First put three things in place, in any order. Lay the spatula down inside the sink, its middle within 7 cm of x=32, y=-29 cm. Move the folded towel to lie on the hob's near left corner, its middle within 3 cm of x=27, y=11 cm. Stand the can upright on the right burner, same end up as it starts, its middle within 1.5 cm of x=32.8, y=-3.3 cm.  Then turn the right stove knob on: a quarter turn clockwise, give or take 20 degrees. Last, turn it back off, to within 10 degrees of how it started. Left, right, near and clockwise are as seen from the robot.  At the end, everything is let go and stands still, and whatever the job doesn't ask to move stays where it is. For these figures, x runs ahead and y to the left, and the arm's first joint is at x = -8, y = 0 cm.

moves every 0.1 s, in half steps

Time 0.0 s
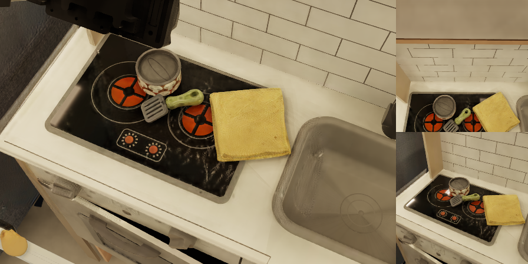C562 R488579327531567568592498461073

R501518506501506503460
R502536511501514503460
R506566516500524507473
R505594518498530511495
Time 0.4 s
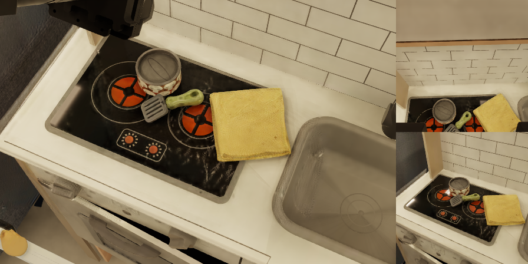C562 R488583328534566568590499456029

R508598517497532512510
R510598521497534512500
R508596524498534511500
R508594524501534510500
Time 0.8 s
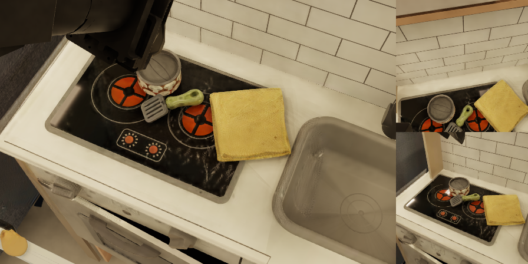C562 R489595331538569562584502445033

R507600522498534511500
R507600519498536511500
R507598519499536509500
R505600518501536510500
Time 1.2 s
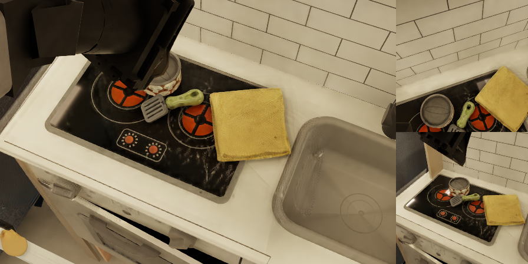C562 R489611335544572553573506432033

R508600517501538510500
R508594517502536511500
R505568510503528507500
R502560504501522506500
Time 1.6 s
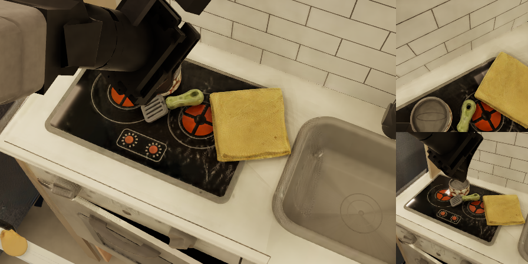C562 R490622338548574547563509422033

R501554503499518504500
R500558500497516505500
R497560493494514506500
R497552491492512505500
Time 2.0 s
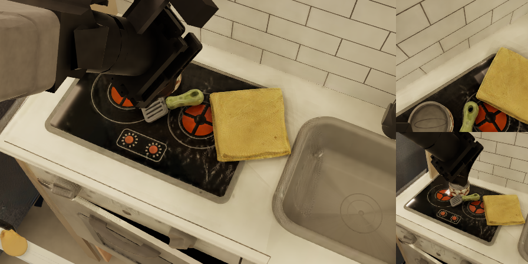C562 R490627340549575545558511419033

R497546491493512503500
R496544488493510503500
R496542488493510503500
R498542489493508503500
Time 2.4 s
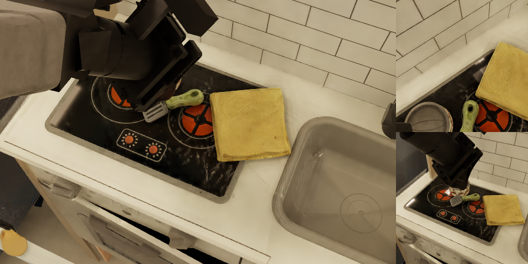C562 R490630340550575543554511417033

R496542488493508503500
R496538488493506503500
R494530487493504503500
R495526485492504502500
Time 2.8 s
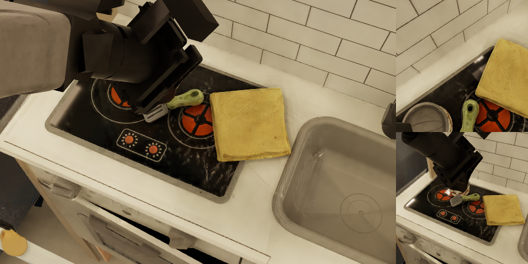C562 R490632341550576542553512416033

R495524485493502500500
R495524485493502500500
R495524485492502502500
R496524483493502503500
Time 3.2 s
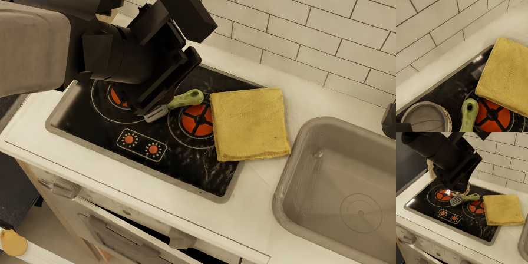C562 R490634340550576541552511415033

R497518486494502501500
R498512489
R499504497
R500500500
